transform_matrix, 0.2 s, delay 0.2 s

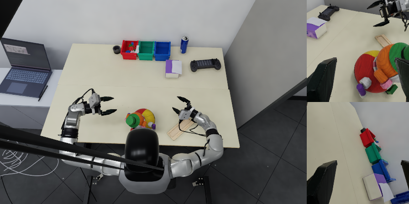R 355 -150 163, 62 78 -9, 51 -31 80, 70. L 290 176 271, 34 -90 -27, -94 -35 0, 64. Camera -110 -47 1058, 47 3 -88, 2 -100 -2
right matrix: -0.595 0.511 0.621 0.355 0.544 -0.314 0.779 -0.150 0.592 0.800 -0.091 0.163; gripper: 0.070
left matrix: 0.093 -0.937 0.336 0.290 -0.250 -0.349 -0.903 0.176 0.964 0.000 -0.267 0.271; gripper: 0.064

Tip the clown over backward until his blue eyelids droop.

right matrix: -0.599 0.525 0.604 0.343 0.532 -0.304 0.791 -0.158 0.599 0.795 -0.097 0.160
left matrix: 0.092 -0.937 0.336 0.290 -0.249 -0.349 -0.904 0.176 0.964 -0.001 -0.266 0.271
